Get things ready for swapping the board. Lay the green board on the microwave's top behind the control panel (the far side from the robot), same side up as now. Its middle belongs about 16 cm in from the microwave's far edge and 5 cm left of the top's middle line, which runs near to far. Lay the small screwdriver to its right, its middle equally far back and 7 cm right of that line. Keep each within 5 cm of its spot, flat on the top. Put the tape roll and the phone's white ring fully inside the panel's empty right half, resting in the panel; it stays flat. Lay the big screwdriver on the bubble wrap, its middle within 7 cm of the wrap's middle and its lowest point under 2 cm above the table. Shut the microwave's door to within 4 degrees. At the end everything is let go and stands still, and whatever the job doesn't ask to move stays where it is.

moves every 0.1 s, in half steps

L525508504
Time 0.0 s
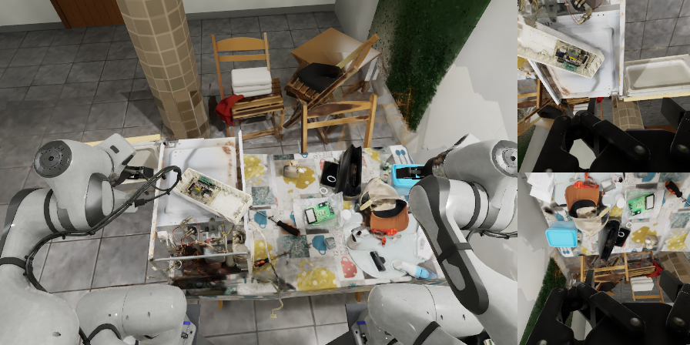C556 R611687371500588547400498502089e594643221 L407684371499588548400499500089e422643221

L548516510497498500500
L575524516
L593528521497496495500
L599530523497496495500
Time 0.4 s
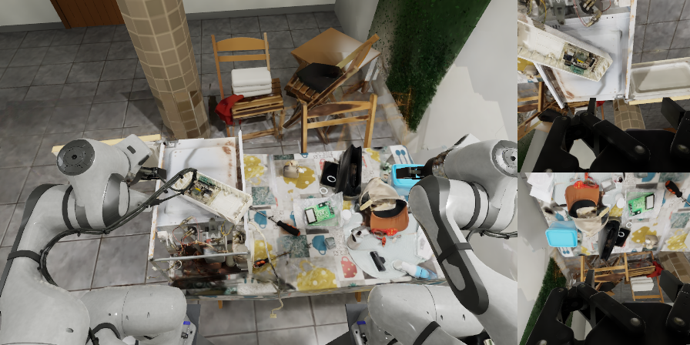C556 R611687371500588547400498502089e594643221 L414686372498589546400498500089e422642222

L600532525497496495495
L599532526497496495495
L600530528497496495495
L574522522498496494500
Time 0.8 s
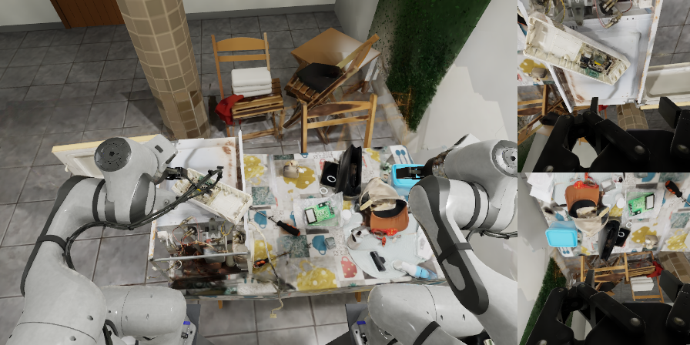C556 R611687371500588547400498502089e594643221 L428691375498590544400499499084e421638226

L574520522498496494500
L579520523498496494500
L592522524498496494500
L575514521498496494500
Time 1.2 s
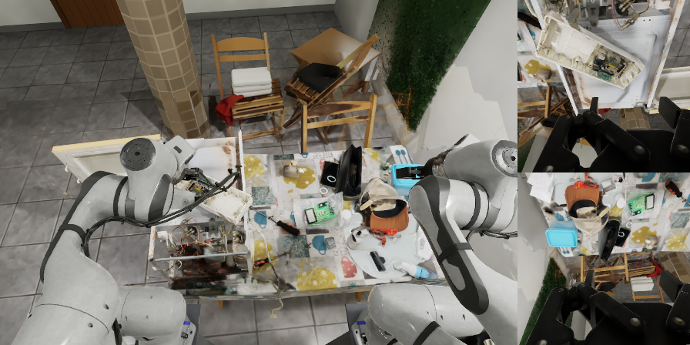C556 R611687371500588547400498502089e594643221 L440697377498591542400500497084e422634231

L579514523498496494500
L584514527497496492500
L597518527495496493500
L578512524497496495500
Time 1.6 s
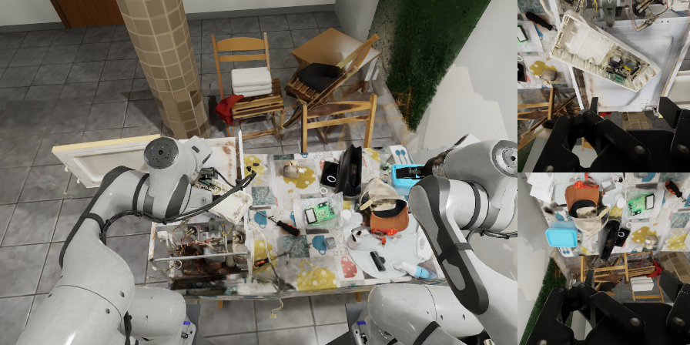C556 R611687371500588547400498502089e594643221 L450700379499591541400500496084e423630236

L582514526497496495495
L587516527495496493495
L599520526497496492495
L579516523497496492500
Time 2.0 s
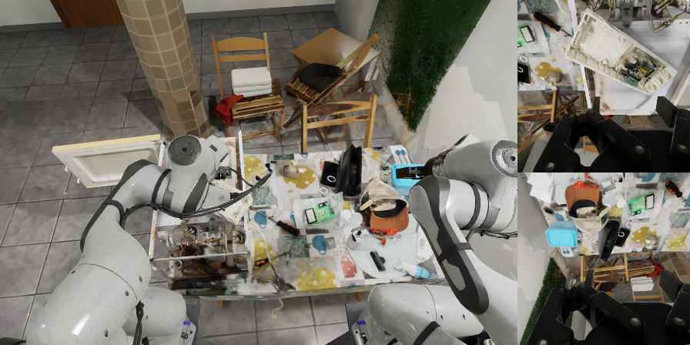C556 R611687371500588547400498502089e594643221 L461704381499592539400501495078e425625243

L582518523495496493500
L588520524495496493500
L599524526495496493500
L579518526497496492500
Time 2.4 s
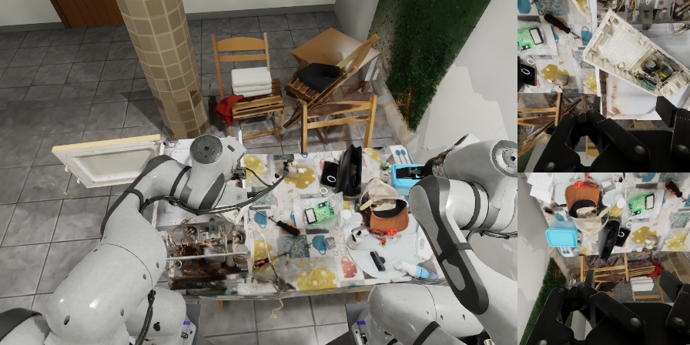C556 R611687371500588547400498502089e594643221 L472708382499593537400502494078e428622251

L577522527495496493500
L578526531495494493500
L588530531495494493500
L573522527497496495500
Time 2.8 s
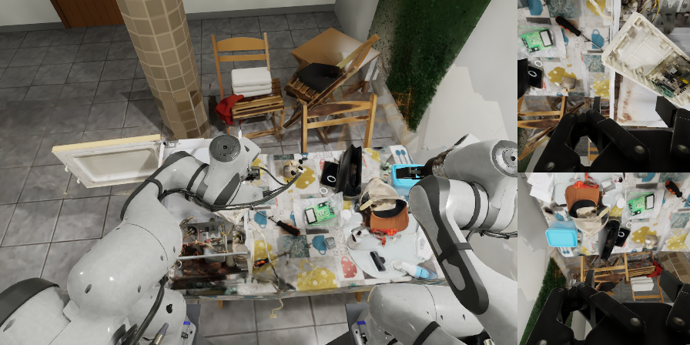C556 R611687371500588547400498502089e594643221 L481712384501594535400503493078e430619258

L574526529498496497494
L576528532498496497494
L584534534498494497495
L569526530
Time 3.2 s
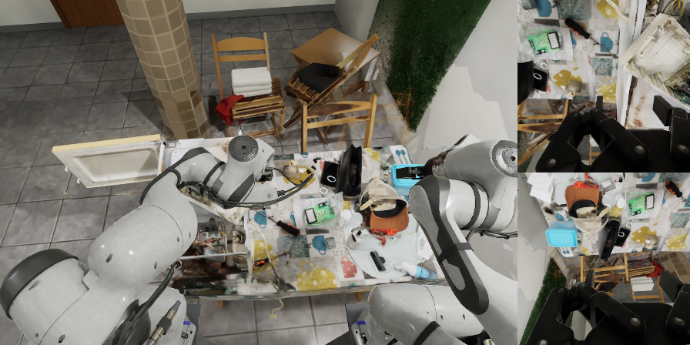C556 R611687371500588547400498502089e594643221 L492718386501595532400504491072e434617269

L571530531497496495500
L574534533497496495500
L584540534497496495500
L571532529497496495500
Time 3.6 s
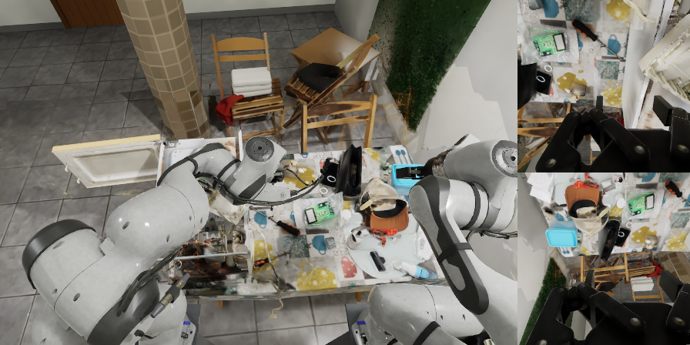C556 R611687371500588547400498502089e594643221 L501724388501595531401504490072e436616280

L574536529497496495500
L575540531498496494500
L585548531498496494500
L572536526497498492500
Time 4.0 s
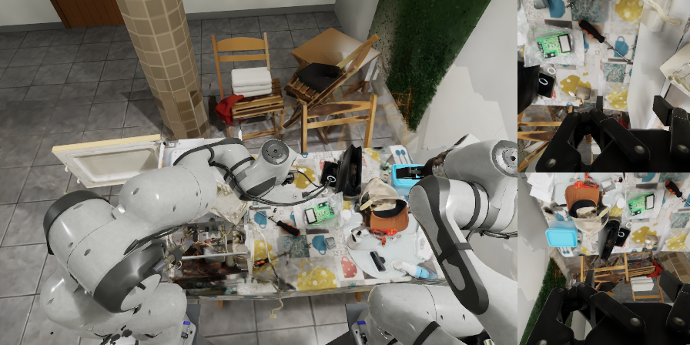C556 R611687371500588547400498502089e594643221 L508730390500595530401503488072e436617292

L573542525496498491495
L573546527494496492495
L580556527495496493495
L568544521495496493500
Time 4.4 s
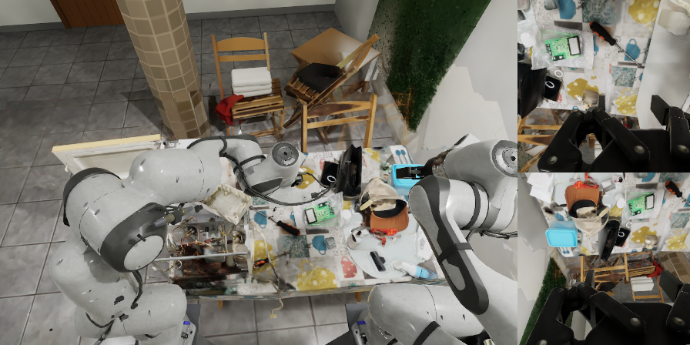C556 R611687371500588547400498502089e594643221 L517737392502596529401506488066e434620307

L565552520494496495500
L562556523495494496500
L567564526496494498500
L554548521
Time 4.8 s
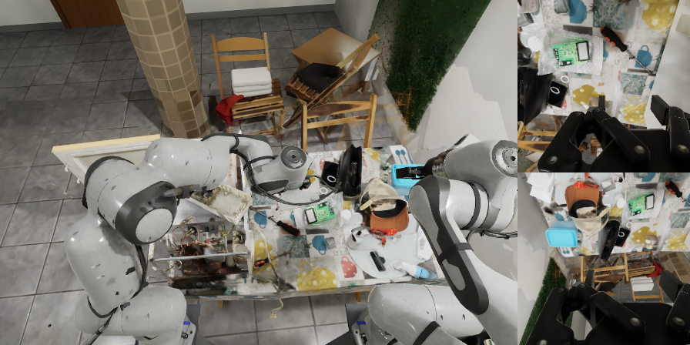C556 R611687371500588547400498502089e594643221 L525745393504597526401508487066e436626320

L556554522
L556560524497496500500
L560568527497494500500
L548552523
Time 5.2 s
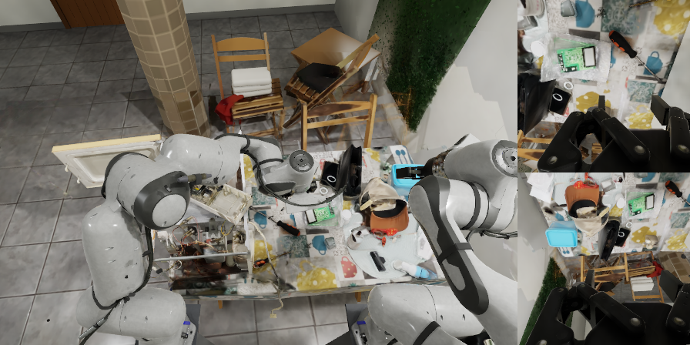C556 R611687371500588547400498502089e594643221 L533756394505597523401509485066e440633330

L552556525498496501494
L553560527500496500494
L559568529500496500500
L549552525
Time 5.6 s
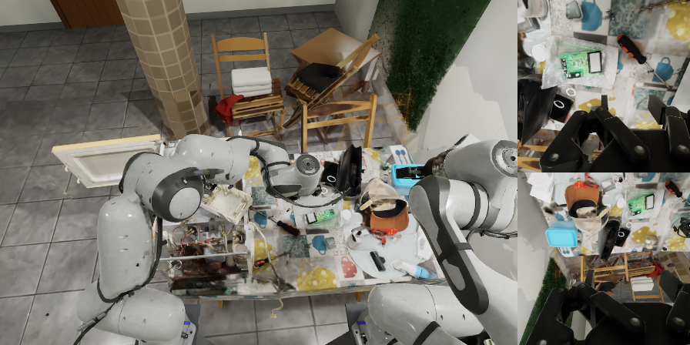C556 R611687371500588547400498502089e594643221 L539765395505598520402509484060e446641337

L550558526500496500500
L549564529500494500500
L553572531500494500500
L544556528
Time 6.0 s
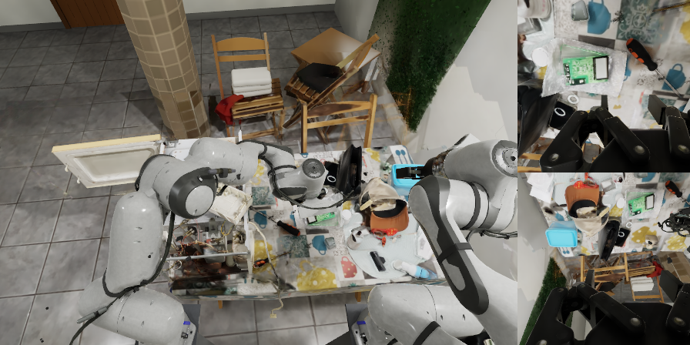C556 R611687371500588547400498502089e594643221 L545775397506598518402509482060e451649342

L542564529
L539568531502496499500
L541578535
L535560529
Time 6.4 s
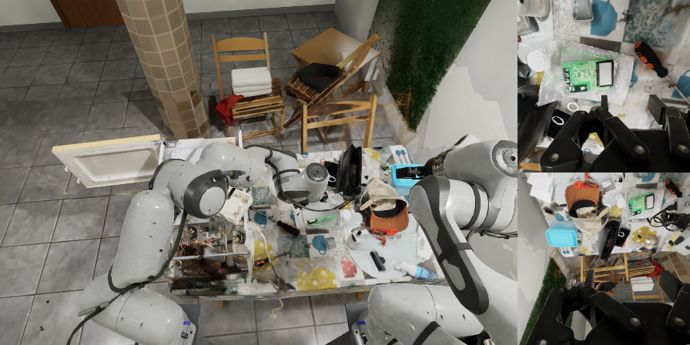C556 R611687371500588547400498502089e594643221 L548786398505599516402508481060e456658346

L535566529
L533566530505498497500
L531566534505498497500
L530562533505498497500
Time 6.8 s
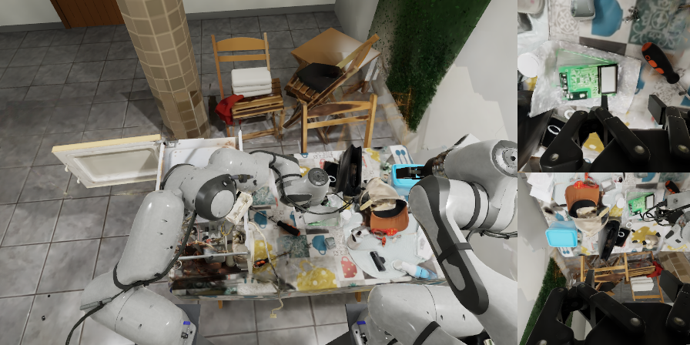C556 R611687371500588547400498502089e594643221 L550795400505599516402508481060e459665348

L527542528506500498500
L524534527508500497500
L523526526508500497500
L520522525508500497500
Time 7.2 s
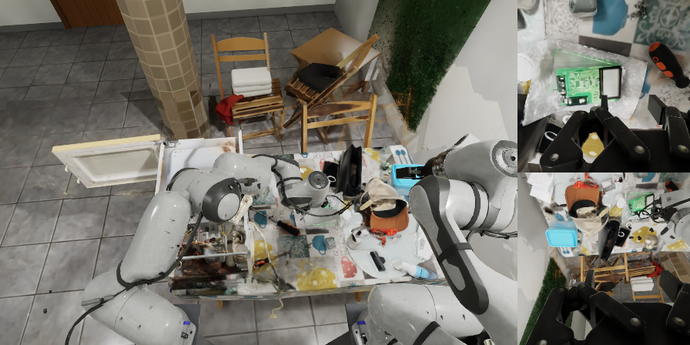C556 R611687371500588547400498502089e594643221 L552802401504599516402508480060e462672349

L518520522508500497500
L518518522505500497500
L517518520505500497500
L515518521505500497500
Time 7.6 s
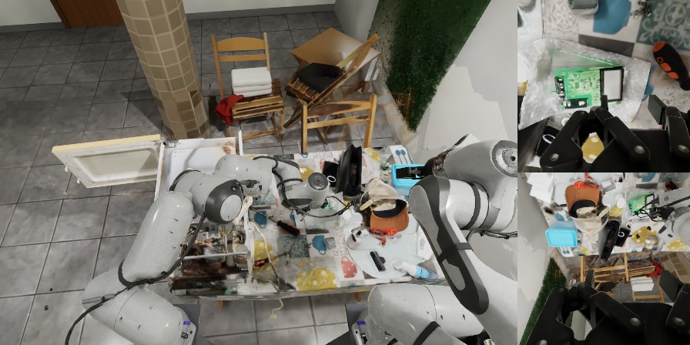C556 R611687371500588547400498502089e594643221 L552805402505599516402508480060e463674349

L515518521506502498500
L515512519506502498500
L517506517508502497500
L516500516508502497500
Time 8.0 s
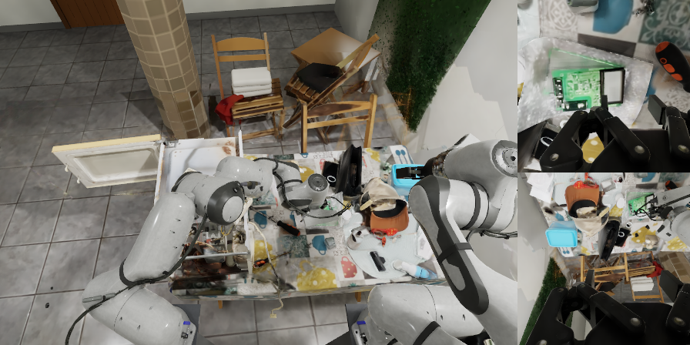C556 R611687371500588547400498502089e594643221 L553808403505599516402508480060e464677349

L514496517506502498500
L511496516506502498500
L511496516506502498500
L509498513
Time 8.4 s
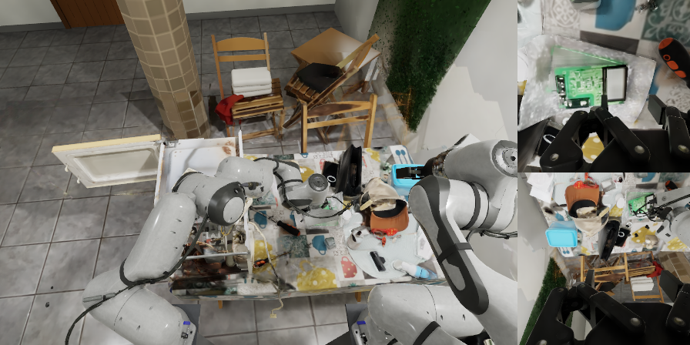C556 R611687371500588547400498502089e594643221 L553807404505598517402509480060e464677349

L507500507
L504500502
hold
hold
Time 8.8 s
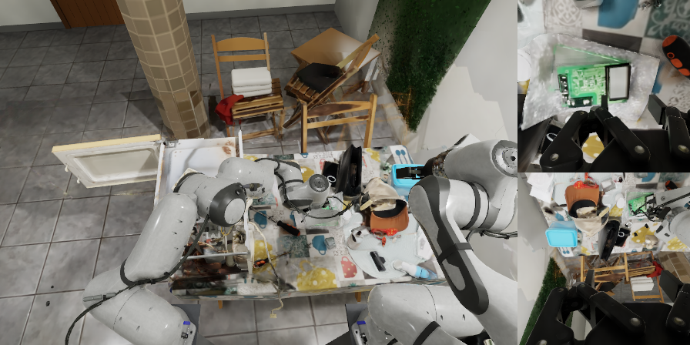C556 R611687371500588547400498502089e594643221 L554807405506598519402509481060e465678349

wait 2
L501516502
L505532504
L510548508
L513560508499498498500
L514556510
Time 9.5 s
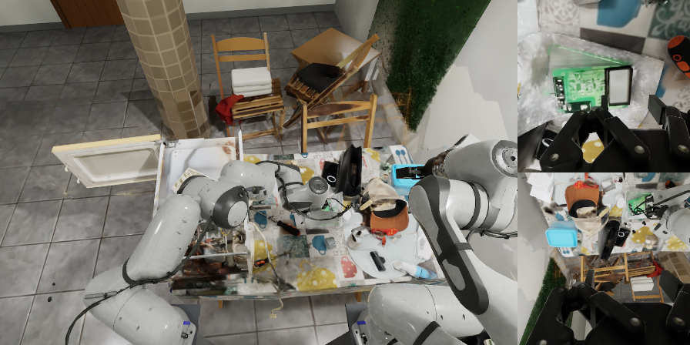C556 R611687371500588547400498502089e594643221 L555813405505598518402509480060e466682349

L514550510
L512542511
L511536512
L510530510
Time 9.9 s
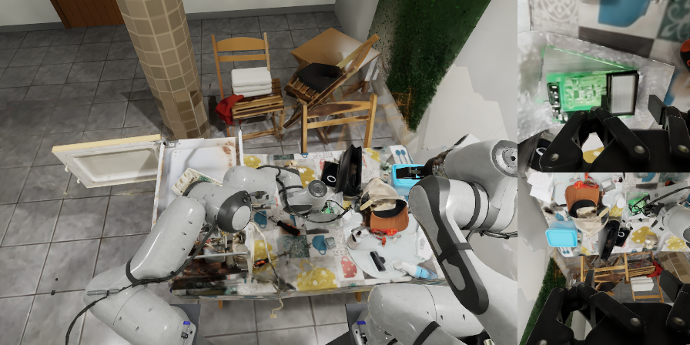C556 R611687371500588547400498502089e594643221 L555820406506598518403510479060e468689349

L507526510
L507522507
L506518505
L505512504
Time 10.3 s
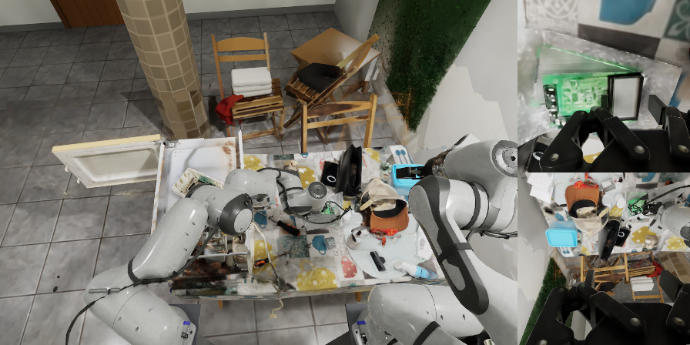C556 R611687371500588547400498502089e594643221 L556823407506598519403510479060e469692349

L505508504
L502504503
hold
L501500502498504501460
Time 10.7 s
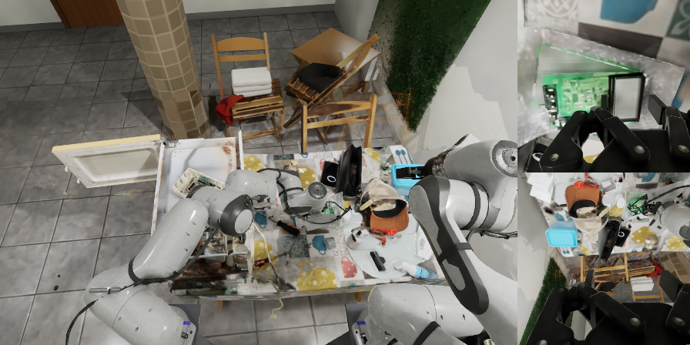C556 R611687371500588547400498502089e594643221 L556824408506598519403510479059e469693349

L502500499498504501460
L502500499498502501460
L500502497498500501460
L498502497498500501460
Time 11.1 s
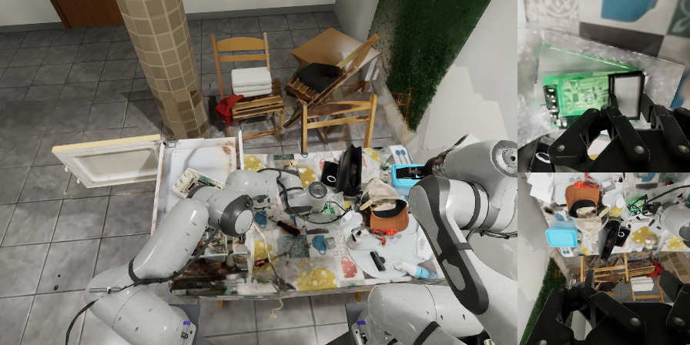C556 R611687371500588547400498502089e594643221 L557823408506598519402510480037e469693349

L498504497498500501463
L498502497498500501463
L498502497498500501463
L498502497
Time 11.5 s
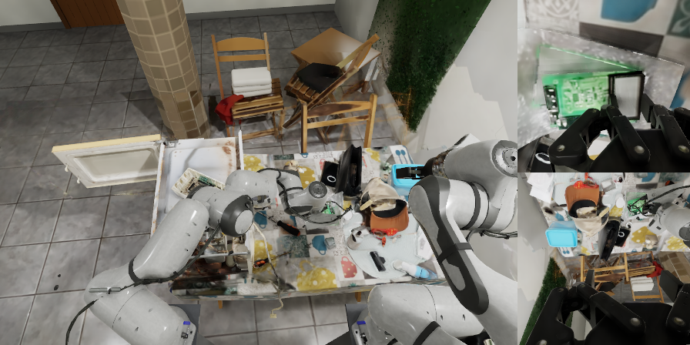C556 R611687371500588547400498502089e594643221 L557824408506598519402510480037e469693349

L498502497
L498502497
L498502497
L497478495
L496454491
L495418489
L492384486
